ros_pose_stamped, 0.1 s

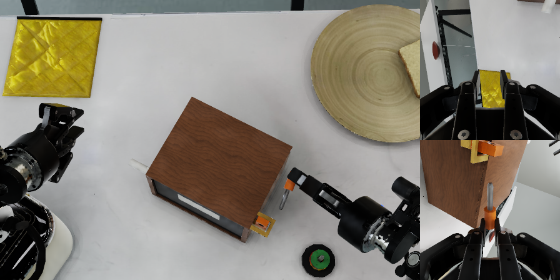R 384 -150 170, 67 62 -41, 6 50 86, 15. L 481 214 200, 69 -33 -65, -65 12 -75, 31. Camera 101 5 1175, 33 -1 -94, -3 -100 0
right_pose: {position: {x: 0.3843, y: -0.1500, z: 0.1704}, orientation: {x: 0.205, y: 0.814, z: 0.457, w: 0.296}}
right_gripper: {position: 0.0149}
left_pose: {position: {x: 0.4812, y: 0.2144, z: 0.2005}, orientation: {x: -0.546, y: 0.725, z: -0.374, w: 0.192}}
left_gripper: {position: 0.0308}

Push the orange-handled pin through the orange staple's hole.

right_pose: {position: {x: 0.3808, y: -0.1387, z: 0.1673}, orientation: {x: 0.243, y: 0.789, z: 0.484, w: 0.291}}
right_gripper: {position: 0.0000}
left_pose: {position: {x: 0.4811, y: 0.2142, z: 0.2004}, orientation: {x: -0.546, y: 0.725, z: -0.374, w: 0.192}}
left_gripper: {position: 0.0317}
